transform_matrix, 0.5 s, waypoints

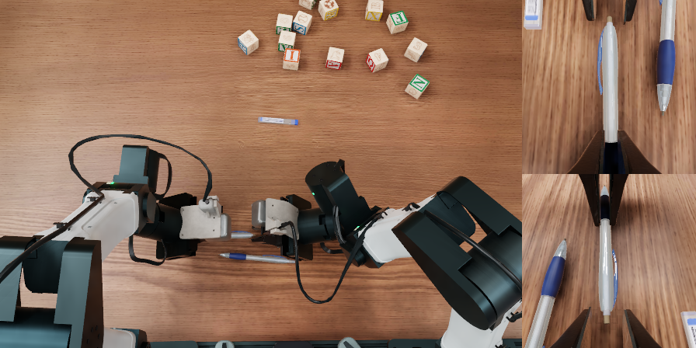R 213 51 14, 0 83 -56, 100 -2 -3, 21. L 212 143 16, -1 -56 -83, -100 -1 2, 10. Camera 30 54 898, 32 -1 -95, -1 -100 0
right matrix: 0.031 1.000 -0.002 0.213 0.563 -0.016 0.826 0.051 0.826 -0.026 -0.564 0.014; gripper: 0.021
left matrix: 0.022 -1.000 -0.013 0.212 -0.826 -0.011 -0.564 0.143 0.564 0.023 -0.826 0.016; gripper: 0.010

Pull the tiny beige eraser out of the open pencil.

right matrix: 0.029 1.000 0.003 0.214 0.558 -0.018 0.830 0.051 0.829 -0.022 -0.558 0.014; gripper: 0.013
left matrix: 0.021 -1.000 -0.013 0.212 -0.825 -0.011 -0.565 0.143 0.565 0.023 -0.825 0.016; gripper: 0.008
